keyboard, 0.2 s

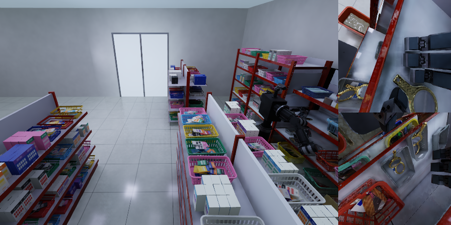R 1680 1231 1746, 32 94 -9, -93 30 -19, 114, tips -111 -41 144, -162 -174 129, -135 -194 129, -108 -213 121. L 1923 1101 2108, -7 100 -1, 55 5 84, 19, tips -111 70 127, -102 102 119, -69 109 119, -47 129 115. Camera 1437, 0 43 90, 100 0 0

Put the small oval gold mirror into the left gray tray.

R> x1 L> w1 x1
